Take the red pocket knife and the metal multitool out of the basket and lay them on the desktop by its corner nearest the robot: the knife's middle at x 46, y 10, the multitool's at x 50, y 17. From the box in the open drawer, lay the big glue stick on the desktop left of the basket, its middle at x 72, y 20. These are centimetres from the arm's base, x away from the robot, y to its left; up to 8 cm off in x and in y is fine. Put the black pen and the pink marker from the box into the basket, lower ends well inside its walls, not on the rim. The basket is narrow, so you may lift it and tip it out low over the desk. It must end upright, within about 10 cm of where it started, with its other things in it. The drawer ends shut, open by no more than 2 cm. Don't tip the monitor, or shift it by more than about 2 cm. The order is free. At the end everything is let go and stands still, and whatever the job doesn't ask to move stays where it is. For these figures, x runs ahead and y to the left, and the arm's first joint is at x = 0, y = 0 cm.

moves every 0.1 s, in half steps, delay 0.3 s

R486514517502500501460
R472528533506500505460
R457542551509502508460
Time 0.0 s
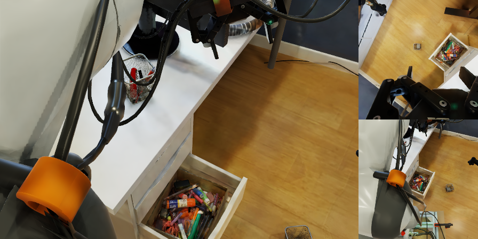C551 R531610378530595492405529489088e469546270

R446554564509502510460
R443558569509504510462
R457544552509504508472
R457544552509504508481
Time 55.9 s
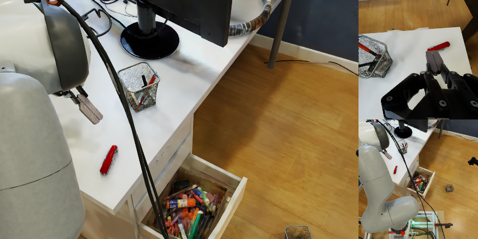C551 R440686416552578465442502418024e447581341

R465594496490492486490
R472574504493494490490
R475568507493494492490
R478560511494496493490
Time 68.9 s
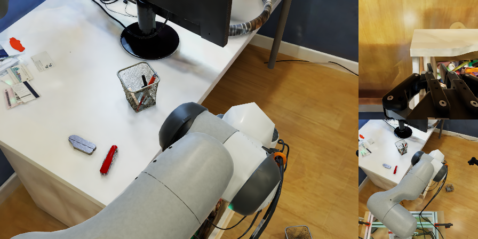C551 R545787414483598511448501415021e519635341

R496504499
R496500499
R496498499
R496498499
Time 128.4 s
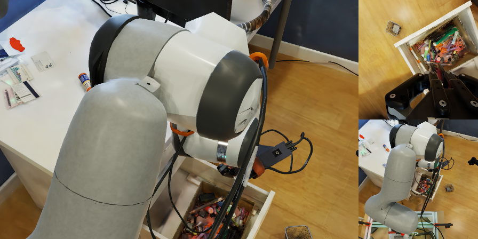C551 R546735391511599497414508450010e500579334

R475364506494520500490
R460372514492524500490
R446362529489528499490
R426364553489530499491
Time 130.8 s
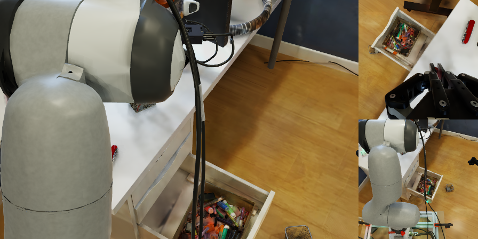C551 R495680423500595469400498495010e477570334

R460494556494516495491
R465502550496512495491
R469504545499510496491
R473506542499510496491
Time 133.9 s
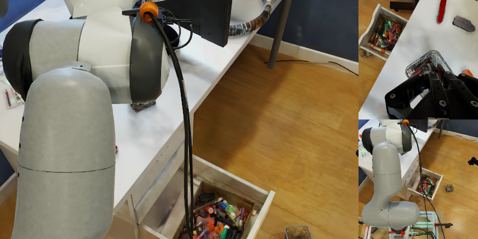C551 R474682440496594465400498506010e472588349

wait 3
R502498501
R504500501
R504500501
hold
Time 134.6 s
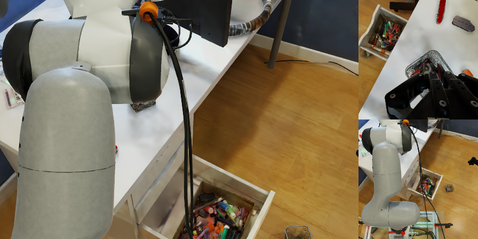C551 R473682440496593465400498507010e472588349

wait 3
R500522500
R498544499
R498564499500498500491
R496576501
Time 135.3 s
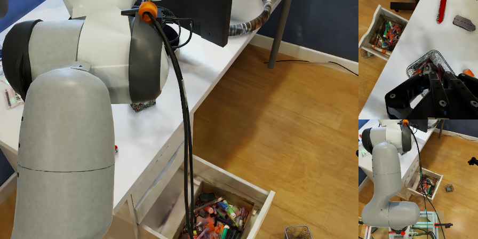C551 R474682440496593465400499507010e472589349

R499578504
R502570506506498498491
R502556506506498498491
R502544506506498498491
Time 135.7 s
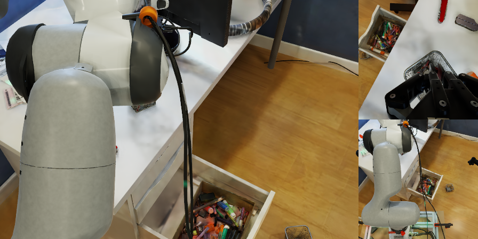C551 R473690439496593463400499507010e472592351

R502534506506498500491
R504528505506498500491
R504524505506498500491
R503524503
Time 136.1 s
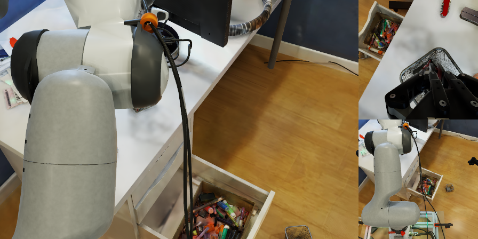C551 R473698440496593462400499507010e472595352

R503524503
R503526503
R503522503
R503518503
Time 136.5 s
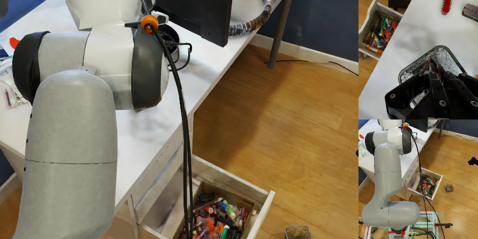C551 R473701440496593463400499507010e472596353

R503512503
R503508503506498498514
R502504501504498499511
R503500497502498499510
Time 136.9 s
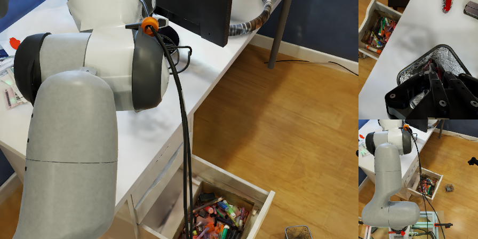C551 R473703440496593463400499507010e472597353

R503498497
R503496497
R503496497
R503496497
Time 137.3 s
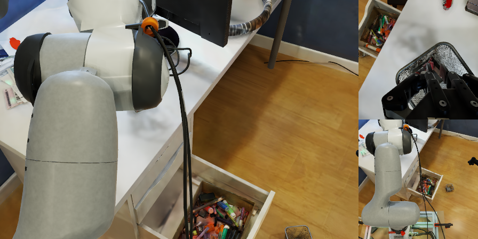C551 R473705441496593464400499507021e472597353

R503496497
R503496497
R503496497
R503496495
R503494495
R503494495
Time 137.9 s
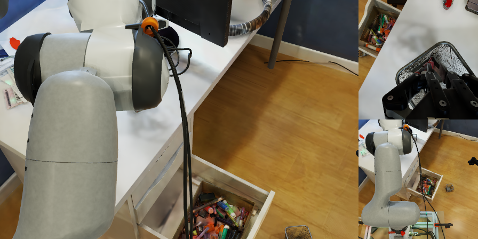C551 R473705441497593465400499507020e472597353

R503494497
R503494497
R503494497
R503496497
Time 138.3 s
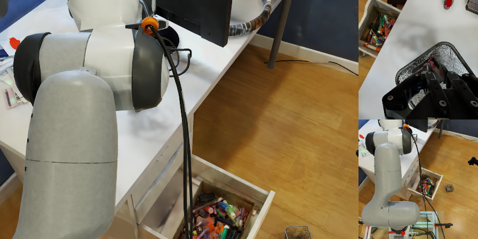C551 R473705441497594465400499507020e472597353

R503496497
R503496497
R504496499
R504496499
R502496499
R502496499
R502496499
R502496499
R502496499
R502498499
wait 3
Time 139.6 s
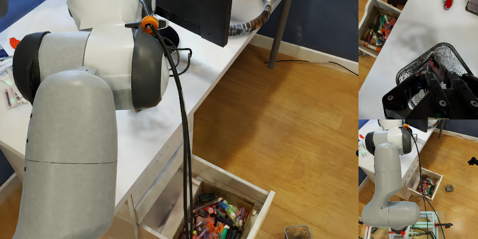C551 R473704440497594465400499507020e472596353

hold
hold
hold
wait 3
R500476500
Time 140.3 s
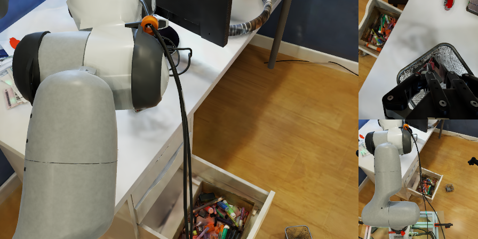C551 R474704440497594465400499506020e472596353

R500452500
R499424498
R498406494
R506386484496500501505
R510374476496502501505
R531408457501512502500
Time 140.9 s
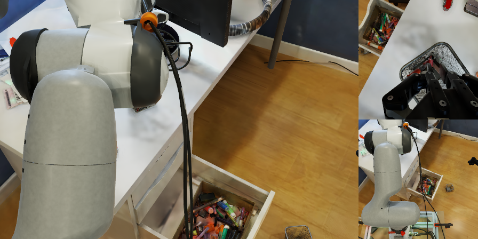C551 R474699442497594467400499506020e472593352

R551448439503524503500
R554482430504530505500
R557508427508536506500
R553516426511538507500
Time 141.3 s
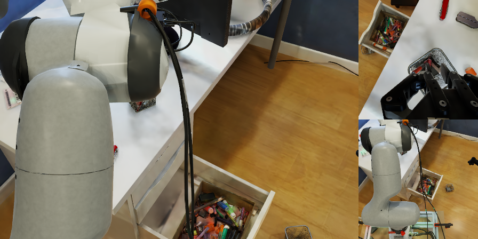C551 R476682440497595468400500508026e472585347

R550518424512540507500
R530508441509532508500
R531506443511532507500
R533506444512534507500
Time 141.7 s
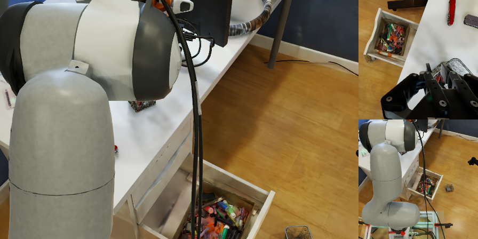C551 R486682432493596471402499519026e476576340

R545508441514538506500
R534504452510530505500
R538504453510532505500
R539506455512534507500
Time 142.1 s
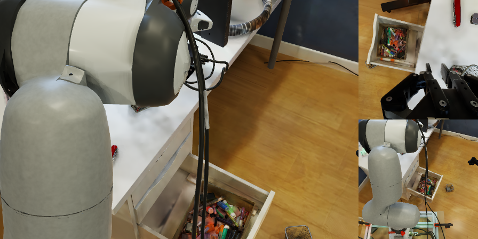C551 R495685422488597478406496534026e479568332

R546508451514538506500
R535504462512530507500
R537510462512532507500
R539516463514536506500
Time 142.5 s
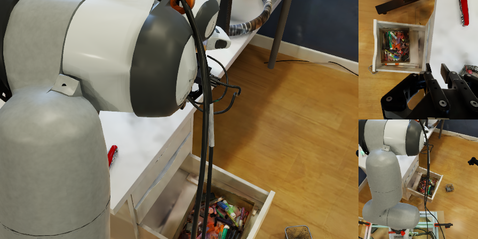C551 R503688413484597484411493545026e481563326

R540520465516536506500
R545532463516540506500
R546540465519542507500
R538534474516536506500
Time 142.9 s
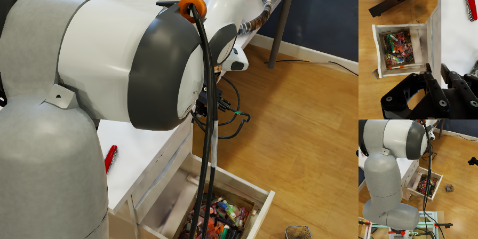C551 R510691405481598491419489558026e482560321

R535546479512528505500
R531554485510522505500
R531568491509518503500
R527560500507512504500
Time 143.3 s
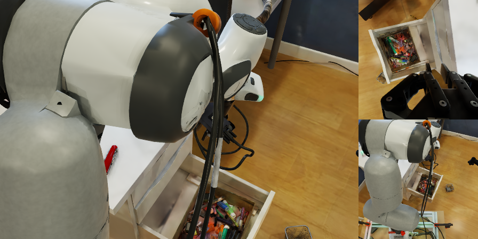C551 R517698398479598500430484569026e484558318

R523572508507512504500
R520582517507512504500
R516594520507512504500
R513580523505510503500
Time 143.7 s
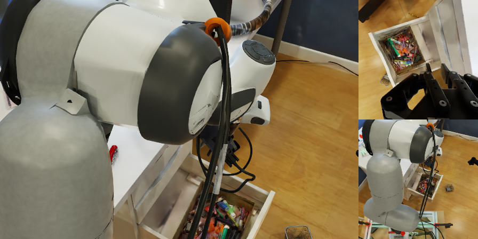C551 R521707392478597505436482575026e487560319

R512584526505510503500
R510588533507510504500
R510598539509512503500
R511582538507510504500
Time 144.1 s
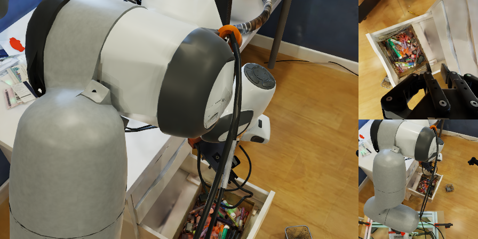C551 R522718390479597507439481577026e491565325

R513590538507512504500
R514594540507512504500
R512604540507514504500
R511588538507512504500
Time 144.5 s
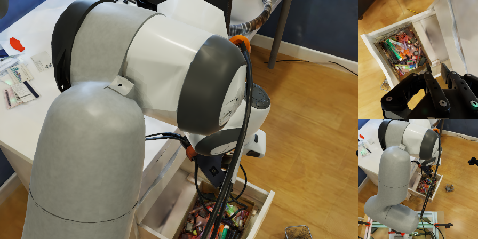C551 R522729389479597509441480578026e495571330

R511594536507512504500
R511598538508512506500
R509606537508514506500
R511592536507512504500
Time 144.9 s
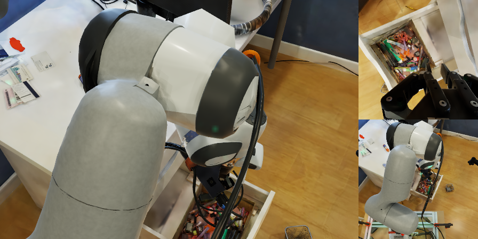C551 R522741389479597511444479580026e500580335

R511598536507512504500
R509602537509514503500
R509610537509514503500
R510596533507514504500
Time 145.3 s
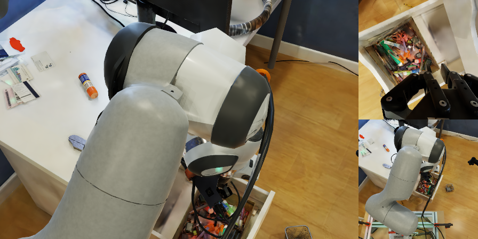C551 R522751390479597512446478581026e505588339

R511600530507514504500
R510604533509516503500
R510610533510516505500
R509596531508514506500
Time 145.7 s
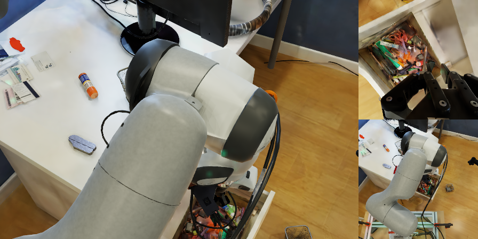C551 R522763390479597514448477582026e510598341

R511594528507514504500
R511584528507514502500
R509576529507512502500
R508570527507512502500
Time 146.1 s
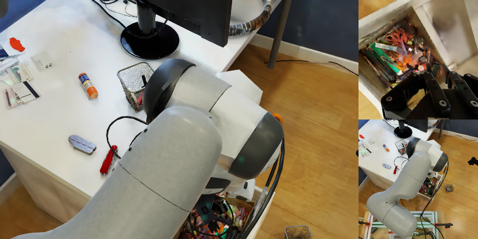C551 R522774390479596516451475583026e515609342

R507560525505512503500
R509554524505510503500
R509548522505510503500
R508544521505508503500
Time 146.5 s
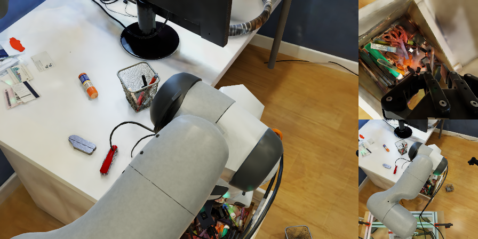C551 R522783391479596517452474584026e517618343

R508544519505508503500
R505544517505508503500
R505540517505508503500
R507534517505508503500
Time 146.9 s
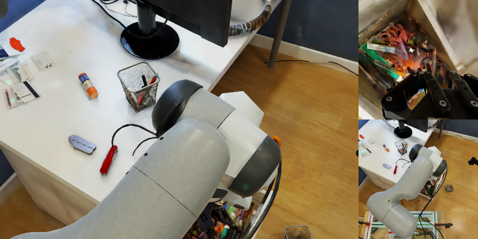C551 R523787392479596518453474584026e517623343

R507530517503508503500
R506524515503508503500
R506522515503508503500
R506522513503508503500
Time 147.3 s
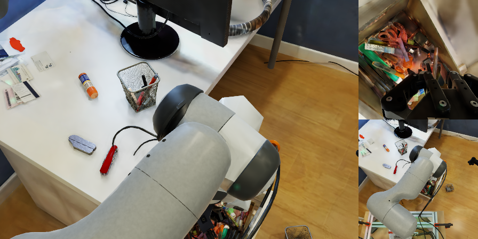C551 R522790392479596518453474584026e517625343

R504522513503508503500
R503522511503508503500
R503522511503508503500
R503522511503508503500
R504522513503508503500
R504522513503508503500
R503520511503508503500
R503516510503508503500
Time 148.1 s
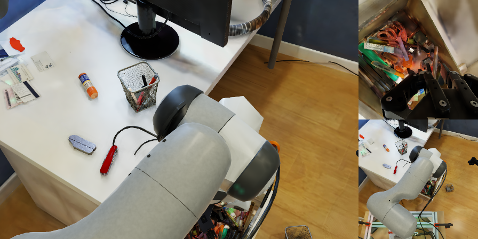C551 R523790393479596519453473584026e517626343

R503514510503506503500
R503512510502506501500
R503512510502506501500
R503512510502506501500
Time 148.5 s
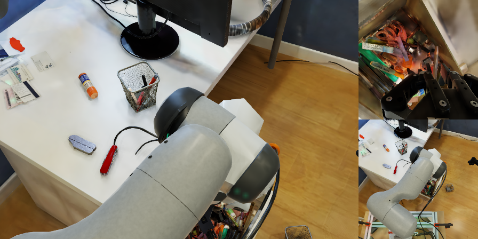C551 R523791393479596519454473585026e518627343

R503512510502506501500
R503512510502506501500
R505512509502506501500
R504512507
R504510505
R503506503
R501504504
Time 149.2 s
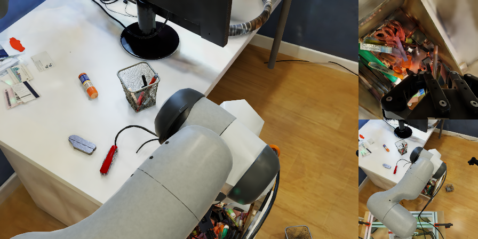C551 R523792394479596520455472585026e518628343

hold
hold
hold
hold
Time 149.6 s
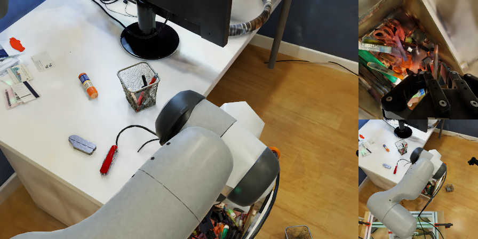C551 R523793394479596521456472585026e518629342

hold
R498512507500498500500
R494522514500496500500
R492522515
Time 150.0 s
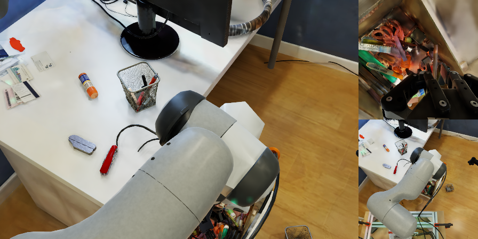C551 R523793394479595521456472585026e518629342

R489526514
R489528514
R493522511
R492522509
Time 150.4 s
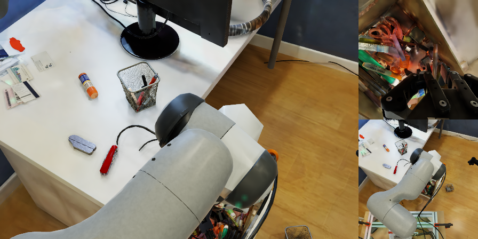C551 R523795395479595521456471585025e518631343

R493520506
R493522504
R493522504
R493522504
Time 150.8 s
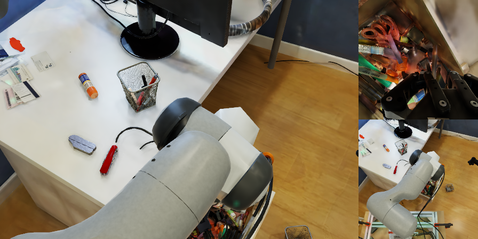C551 R522797397479595522456471585025e516634343

R495522504
R495516504
R496510501496496501500
R498506501496496501500
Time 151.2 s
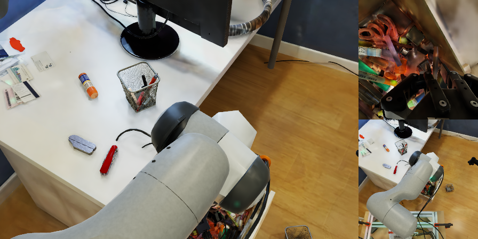C551 R521800397479595522456471585025e516637343

R498502499496496501500
R498502499496496501500
R497502497496496501500
R497502497496496501500
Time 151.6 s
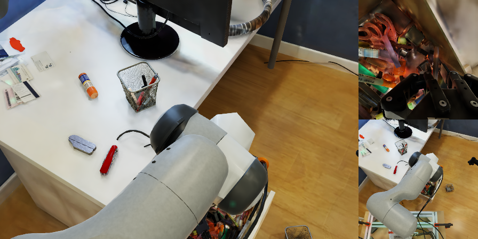C551 R521802398479595522456470585025e515639344

R497502497496496501500
R497502497496496501500
R497502497496496501500
R497502497496496501500
R497502497
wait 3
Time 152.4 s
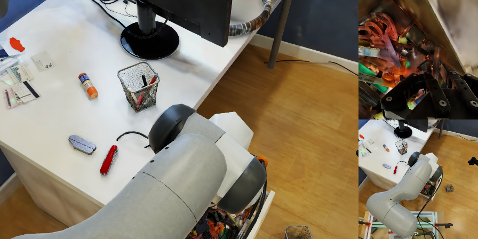C551 R521802398479595521455471584025e515639344

hold
hold
hold
hold
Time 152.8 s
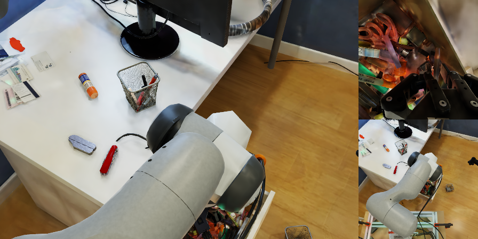C551 R521802398479596520454472584025e514639344

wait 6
R500496500500500500475
R500496500500500500475
R500496500500500500479
R500498500500500500488
R500498500501500502490
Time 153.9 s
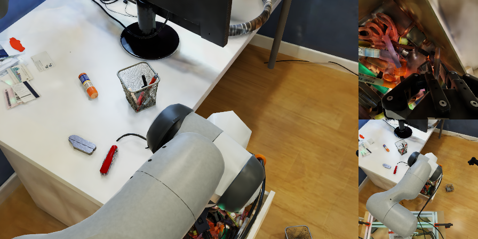C551 R521802398479596520454472584017e514639344

R498498501501500502490
R500498500500500500490
hold
hold
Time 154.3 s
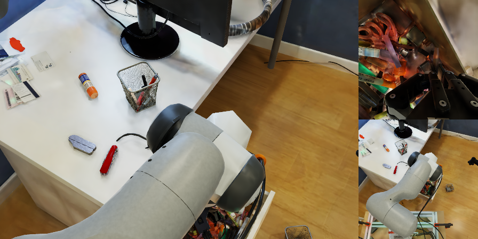C551 R521802398479596520455472584011e514639344

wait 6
R499488496
R496476495
R495460491
R494446487
R492422486
R489404483
R491382484499504502490
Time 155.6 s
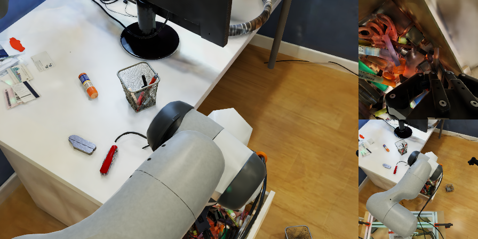C551 R521800398478595520454472584011e514636344

R491366484496506507490
R492348486495510512490
R490334488493512517490
R494324485491512519490
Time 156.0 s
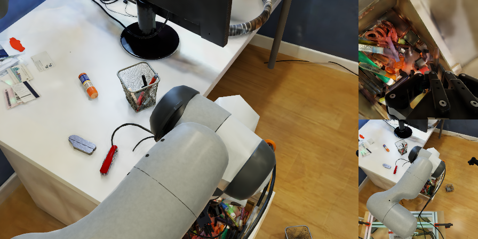C551 R521788397478595520455471584011e516624344

R495320485491512519490
R494320487491512517490
R490324488491512517490
R489326491491510517490
